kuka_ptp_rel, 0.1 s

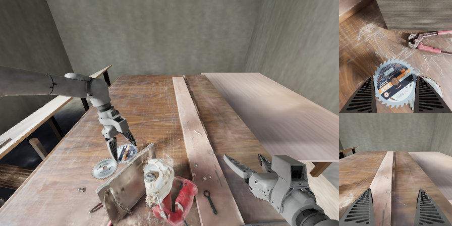R joints -142 4 8 -166 5 -25 8, 220 -247 190, 93 3 -36, 2 -100 -3, 119. L joints -30 54 124 -82 -19 -16 -66, 355 244 71, -12 -21 -97, -82 57 -3, 108. Base. Camera -117 26 604, 84 0 -54, -1 -100 0

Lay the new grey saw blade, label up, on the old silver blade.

L: PTP_REL {A1 0.00, A2 1.66, A3 0.44, A4 1.41, A5 1.25, A6 -4.22, A7 -0.72}
L: GRIP(103.5)
